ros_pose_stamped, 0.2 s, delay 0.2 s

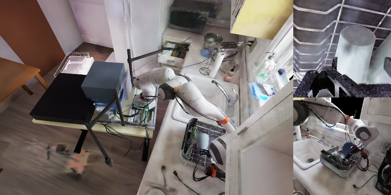R 430 -442 119, -14 52 -84, -99 -4 14, 77. Camera 93 -809 1097, -8 61 -79, 99 13 0
pose: {position: {x: 0.4304, y: -0.4423, z: 0.1193}, orientation: {x: -0.679, y: 0.677, z: 0.244, w: 0.143}}
gripper: {position: 0.0773}

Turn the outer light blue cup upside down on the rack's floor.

pose: {position: {x: 0.4270, y: -0.4681, z: 0.0960}, orientation: {x: -0.663, y: 0.689, z: 0.209, w: 0.206}}
gripper: {position: 0.0767}
